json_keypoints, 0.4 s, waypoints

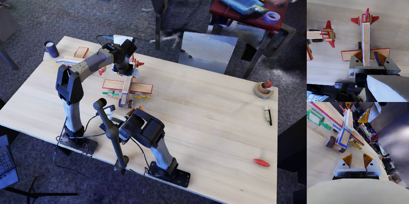R 252 11 72, 97 -13 -19, 6 -68 73, 51. L 400 123 154, 31 3 -95, 9 -100 0, 58. Camera -246 -248 1037, 51 17 -85, 32 -95 0
{"right": {"points": [135.1, 26.1, 94.7, 249.9, 35.1, 45.5, 253.9, -13.3, 97.6]}, "left": {"points": [363.3, 119.2, 268.2, 403.4, 84.0, 153.9, 396.3, 161.6, 154.0]}}

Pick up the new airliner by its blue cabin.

{"right": {"points": [135.2, 26.2, 94.5, 250.0, 35.1, 45.4, 253.9, -13.5, 97.7]}, "left": {"points": [365.6, 117.2, 257.4, 412.8, 85.8, 144.7, 398.4, 162.2, 144.2]}}
